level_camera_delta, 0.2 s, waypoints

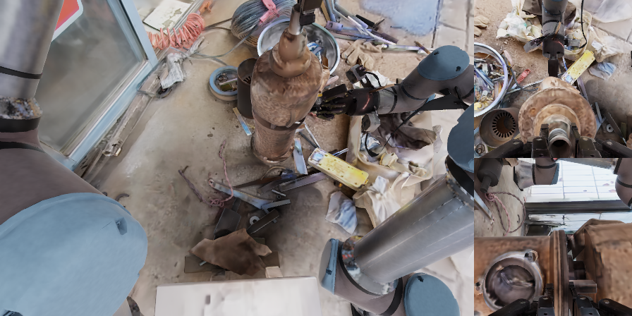R 197 516 394, -100 5 -5, -5 -100 1, 19. L 114 245 385, 19 98 1, 4 1 -100, 26. Camera 754, -1 91 41, 100 1 0

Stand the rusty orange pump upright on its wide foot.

R502503499500500502481 L503507500498500501474
